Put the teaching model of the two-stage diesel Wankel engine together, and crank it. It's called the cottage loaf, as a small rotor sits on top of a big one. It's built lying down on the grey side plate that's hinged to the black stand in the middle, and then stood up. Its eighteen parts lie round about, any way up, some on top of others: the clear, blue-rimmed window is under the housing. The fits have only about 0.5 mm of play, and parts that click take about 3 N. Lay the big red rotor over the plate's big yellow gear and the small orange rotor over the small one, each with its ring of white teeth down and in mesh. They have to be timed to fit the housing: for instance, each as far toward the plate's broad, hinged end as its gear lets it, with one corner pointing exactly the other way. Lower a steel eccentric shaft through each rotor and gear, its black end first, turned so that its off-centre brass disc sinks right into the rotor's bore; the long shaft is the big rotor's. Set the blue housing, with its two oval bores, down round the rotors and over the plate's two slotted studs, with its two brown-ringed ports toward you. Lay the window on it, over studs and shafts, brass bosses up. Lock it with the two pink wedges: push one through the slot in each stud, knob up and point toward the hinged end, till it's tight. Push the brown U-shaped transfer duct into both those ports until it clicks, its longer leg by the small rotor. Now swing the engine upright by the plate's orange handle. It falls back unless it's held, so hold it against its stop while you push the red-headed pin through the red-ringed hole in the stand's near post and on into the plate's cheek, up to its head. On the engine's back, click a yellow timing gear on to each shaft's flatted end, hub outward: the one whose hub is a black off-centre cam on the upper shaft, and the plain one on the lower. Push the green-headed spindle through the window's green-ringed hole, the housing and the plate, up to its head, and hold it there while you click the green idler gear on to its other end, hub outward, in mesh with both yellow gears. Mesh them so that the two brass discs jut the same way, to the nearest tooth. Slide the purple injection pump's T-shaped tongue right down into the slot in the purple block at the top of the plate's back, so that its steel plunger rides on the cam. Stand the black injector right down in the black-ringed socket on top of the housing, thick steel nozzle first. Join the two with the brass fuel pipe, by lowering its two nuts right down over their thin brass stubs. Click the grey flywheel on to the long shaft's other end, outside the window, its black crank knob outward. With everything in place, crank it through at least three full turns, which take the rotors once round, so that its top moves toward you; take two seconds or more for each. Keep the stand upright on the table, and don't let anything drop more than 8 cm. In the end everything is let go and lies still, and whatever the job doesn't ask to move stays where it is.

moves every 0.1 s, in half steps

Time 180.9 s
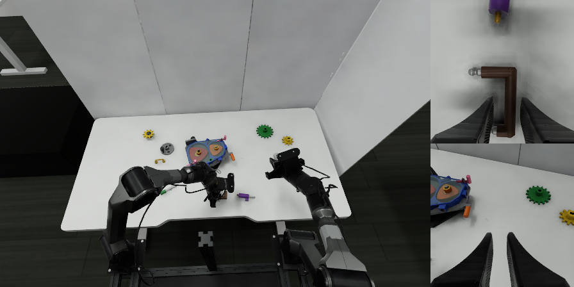C556 R545694355468553578593501537013 L493741337519598499497500400027

L500516496
L500512496
L500510496496500500495
L500510496496498500495
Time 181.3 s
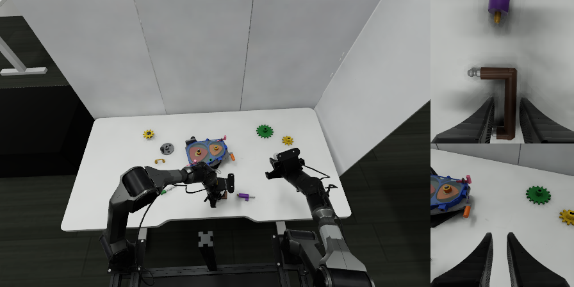C556 R545694355468553578593501537013 L493742337519598499497500400024

L500510496
L499508498
L497506499
L498502501
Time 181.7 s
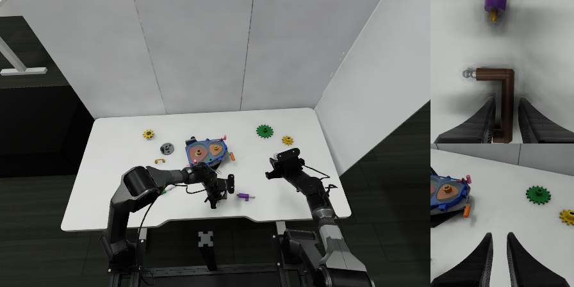C556 R545694355468553578593501537013 L493743336518598498497498400023

L498500501500500500478
L498500501500500500478
L498500501500500500490
L498500501500500500490
L498500501500500500490
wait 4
L501480506500498500490
L503460514500494500490
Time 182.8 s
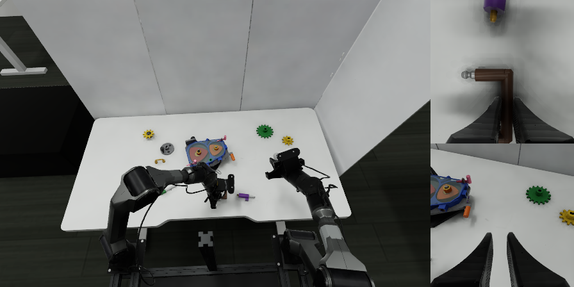C556 R545694355468553578593501537013 L494743336519598498497498400011

L502446538500482500490
L505434561500474500490
L503444560502474499490
L499456562502476499490
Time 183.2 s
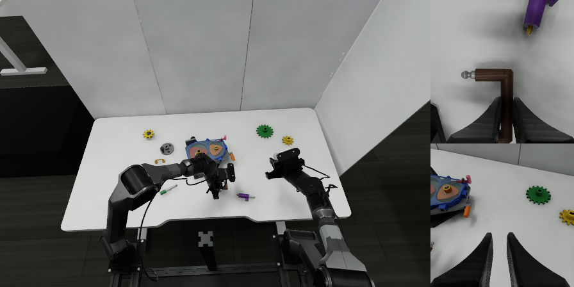C556 R545694355468553578593501537013 L494735344520598500510498400011

L496468559501476502490
L496474556501478502490
L495482546501482502490
L493486538501486502490
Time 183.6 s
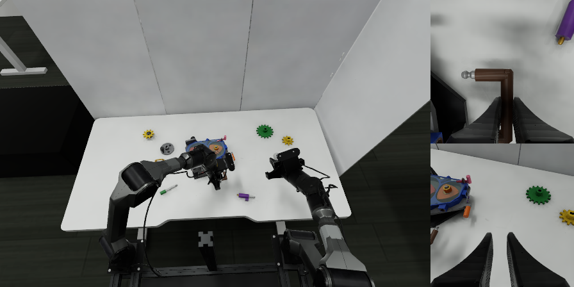C556 R545694355468553578593501537013 L494732353520598503521499402011

L493488533501488502490
L495488528501490502490
L495490525501492502490
L496490522501494502490
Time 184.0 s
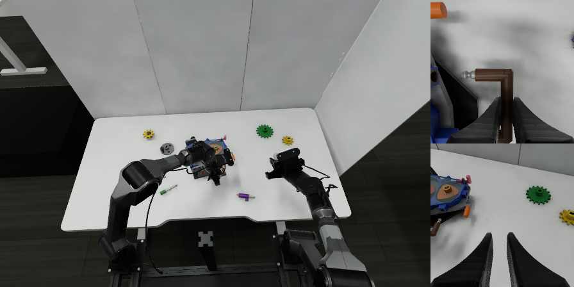C556 R545694355468553578593501537013 L493732357520598504525499403011

L496490522501494502490
L496488522501494502490
L495488521
L496490514
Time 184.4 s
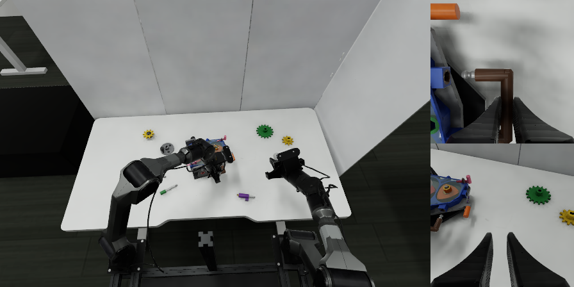C556 R545694355468553578593501537013 L493731359520598505527499404011

L498492508
L498492505
L500492504
L500492504
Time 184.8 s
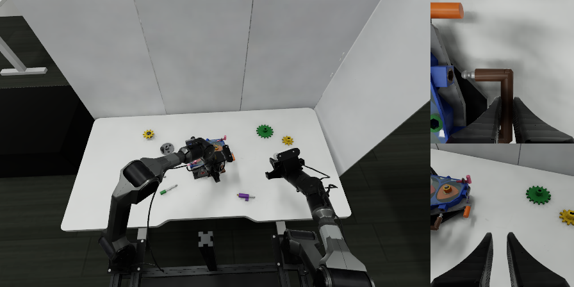C556 R545694355468553578593501537013 L493731360520598505528499404011

L500494504
L499496503
hold
hold
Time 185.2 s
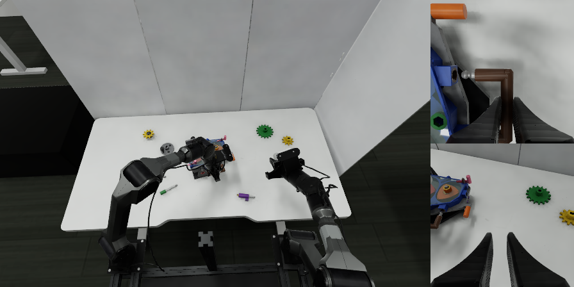C556 R545694355468553578593501537013 L493730360519598505528499404011

hold
L501500502
L500502504
L498502505
L498500508
L498500505
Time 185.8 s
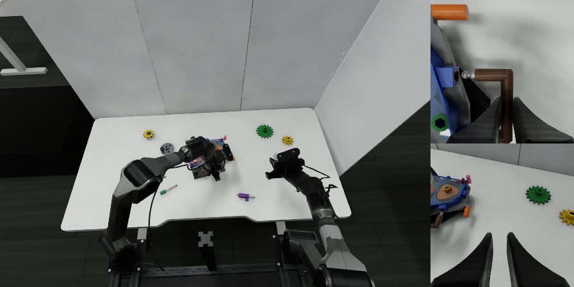C556 R545694355468553578593501537013 L493731361519598505529499404011

hold
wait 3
L501500502
L500500504
L498500505
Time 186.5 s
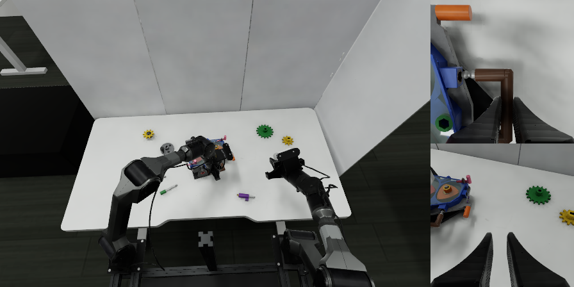C556 R545694355468553578593501537013 L493731362519598505528500404011

L498500508
L496500509
L497500511
L498500508
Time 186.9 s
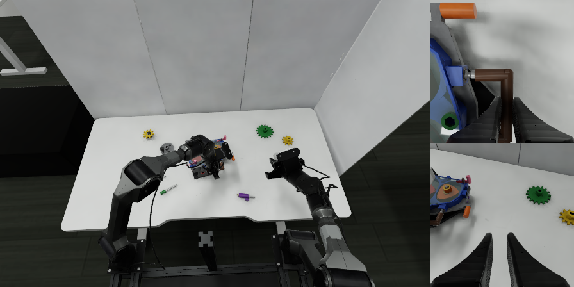C556 R545694355468553578593501537013 L492730363518598505528499404011

hold
hold
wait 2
L500500504
L497500511
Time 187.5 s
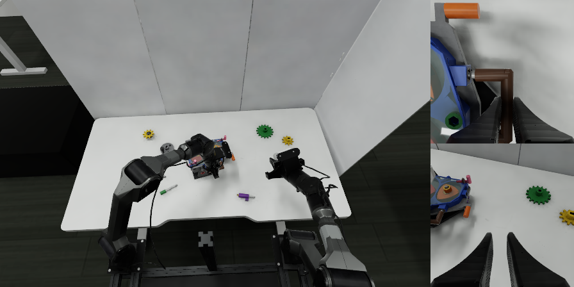C556 R545694355468553578593501537013 L492730364518598505528499404011

L497500511
L497502515
L495502521
L495502521
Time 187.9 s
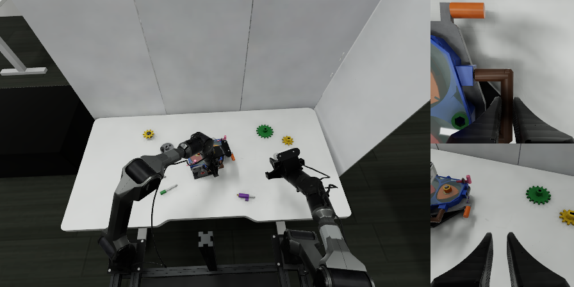C556 R545694355468553578593501537013 L491730365518598504528498404011

L496502514
L499502510
L497502511
L497502511
L499502510
L499502510
L499502510
L498502508
L500500504
L500500500500500500490
L500500500500500500514
L500500500500500500512
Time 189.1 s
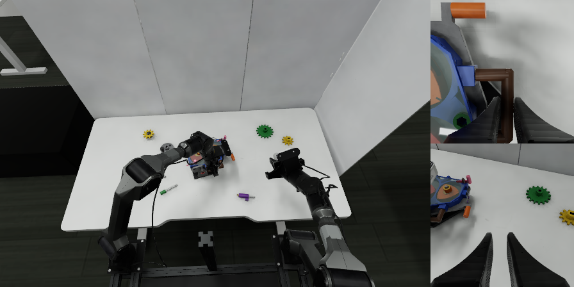C556 R545694355468553578593501537013 L491731366518598503528498404018

L500500500500500500509
L504496495
L506494494
L506494494
L501474493500500500500
L493452495502498499500
L475426491504486498500
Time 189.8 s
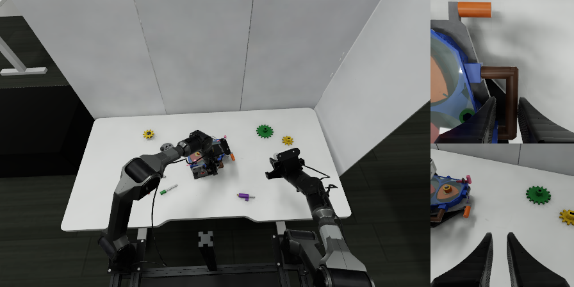C556 R545694355468553578593501537013 L490728366519598504529498404022

L459408491504474498500
L429418482503452496500
L404438474500434496500
L388468469498424496500
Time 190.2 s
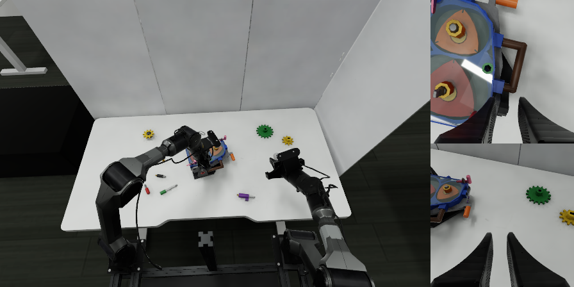C556 R545694355468553578593501537013 L479714364519597512553500415022

L388486474499420494500
L387506477500418496505
L385520476498418496505
L383532472496418497500
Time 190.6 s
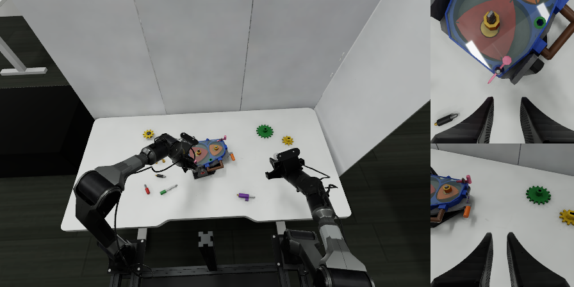C556 R545694355468553578593501537013 L460715361513597520585499448027

L384540470496418497500
L383546465496418497500
L384548462495420498500
L388548456496420500500
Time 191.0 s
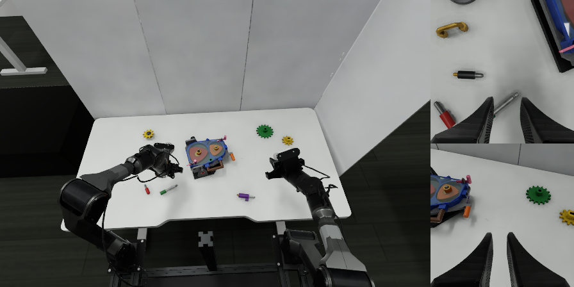C556 R545694355468553578593501537013 L440722356503598521600499491027

L390550452496420500500
L400546449497424499500
L409542449499430498500
L424534452499440498500
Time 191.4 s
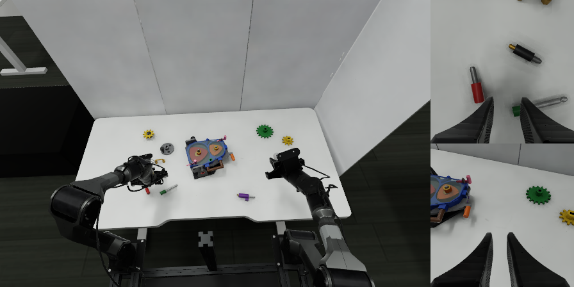C556 R545694355468553578593501537013 L424729348494598519594500533027

L435528455500446500500
L461518469500466500500
L481508481500482500500
L493502490
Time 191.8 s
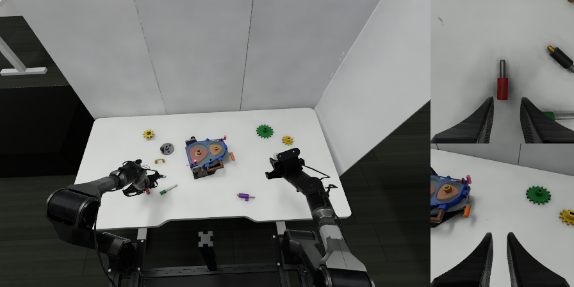C556 R545694355468553578593501537013 L418732345491598517587499550027

L495502491
L497502490
L497502490
L497502490
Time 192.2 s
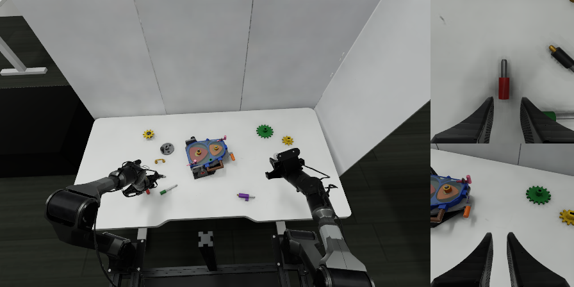C556 R545694355468553578593501537013 L417732344490598517586499550027

L499502494
hold
hold
hold
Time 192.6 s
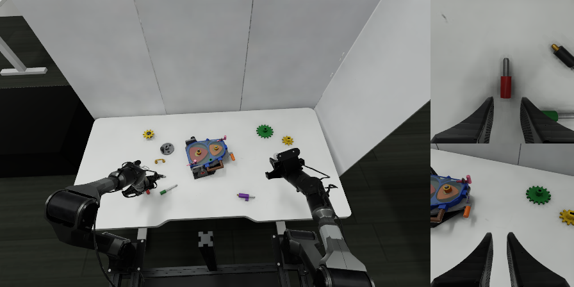C556 R545694355468553578593501537013 L417732344490598517586500551027

L499518503
L497532506
L497536506
L496536505
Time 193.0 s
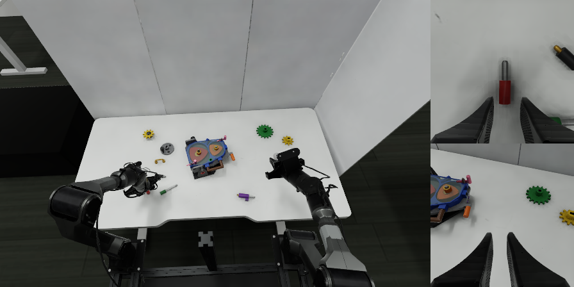C556 R545694355468553578593501537013 L417736345491598518586499550027

L496532502
L496528502
L496526502
L496524502
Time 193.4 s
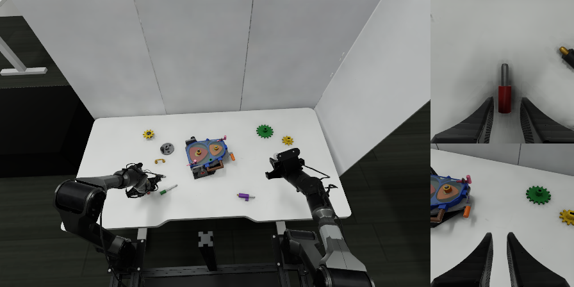C556 R545694355468553578593501537013 L417739345491598518586499550027

L497520499
L496520500
L496522500
L497518499
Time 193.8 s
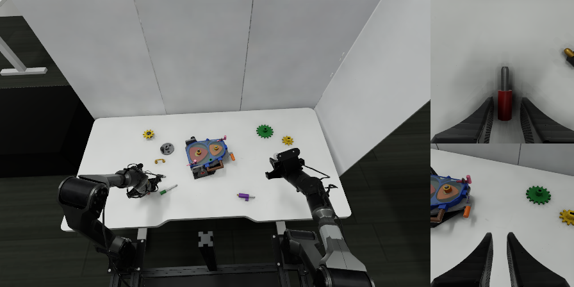C556 R545694355468553578593501537013 L416742346491598518586499550027

L497512499
L498508496
L498506496
L498506496
L498506496
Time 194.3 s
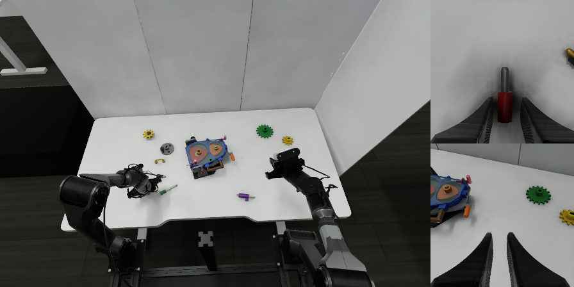C556 R545694355468553578593501537013 L416743346491598518586499550027

L498506496
L499504498498500501474
L500502500500500500474
L500500500500500500487
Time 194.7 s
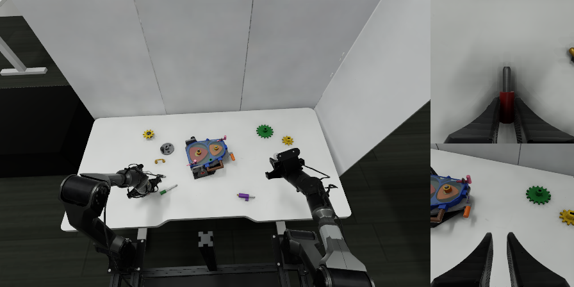C556 R545694355468553578593501537013 L416743346490598518586500551014

L500500500500500500488
L500500500500500500488
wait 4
R519522510491512500500
R537544523483524498500
R566568542477542492506
R589584559475554486506
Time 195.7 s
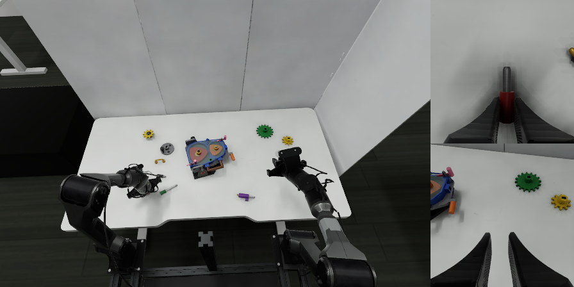C556 R551701359480561576597503523017 L416743346490598518586499551014

R571574582491552491505
R544560599505542497500
R505540593516524505505
R478522573518508513500
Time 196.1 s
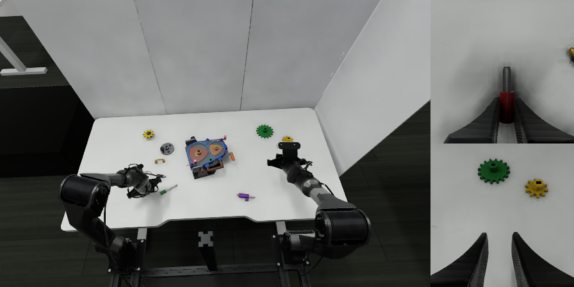C556 R558714372498564577600503500024 L416743346490598518586499551014

R442520574522496524500
R404530566518484538500
R377538555515476549500
R363540528505472556500
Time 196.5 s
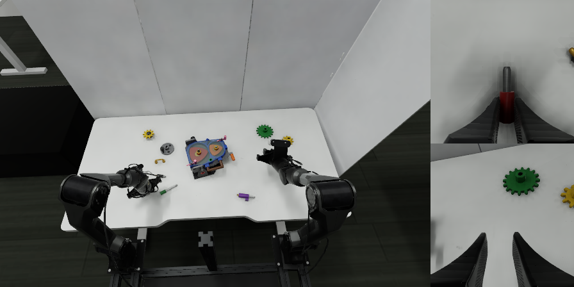C556 R545720381481557580597523507024 L416743346490598518586499551014

R354540508497468558500
R364538487488466559500 L500476500
R373536475484466554500 L502452499
R391532466481470549500 L544444497516502483490
